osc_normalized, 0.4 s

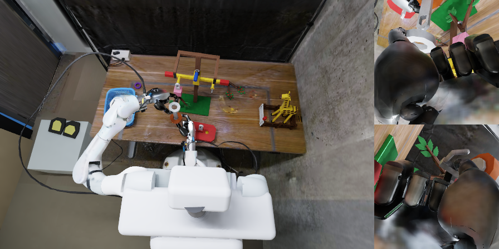R 425 118 150, 58 81 9, -81 58 1, 11, tips -23 -151 235, -24 -169 236, -7 -144 142, 13 -145 137, 32 -150 128. L 408 135 329, -16 -46 -87, 96 -26 -4, 59, tips -40 135 234, -41 208 235, -12 152 144, 5 158 133, 24 163 123. Camera -47 28 1254, 36 2 -93, 6 -100 0

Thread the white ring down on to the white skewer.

[0.000, 0.000, 0.000, 0.000, 0.000, 0.000, 1.00, 0.000, 0.000, 0.000, 0.000, 0.000, 0.000, 0.000, 0.000, 0.000, 0.000, 0.000, 0.000, 0.000, 0.000, 0.000, -0.003, 0.022, -0.136, -0.010, -0.039, -0.002, 0.69, 0.000, 0.000, 0.000, 0.000, 0.000, 0.000, 0.000, 0.000, 0.000, 0.000, 0.000, 0.000, 0.000, 0.000, 0.000]
